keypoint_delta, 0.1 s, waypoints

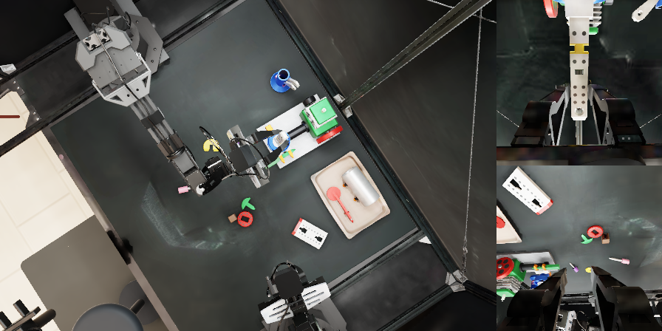R 76 863 -206, -22 82 52, -91 1 -40, 26. L 75 869 97, 86 11 50, -51 0 86, 20. Camera 1059, 0 100 4, 100 0 0

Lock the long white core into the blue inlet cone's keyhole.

R500500500505500503496500500 L500503500510501483490501517
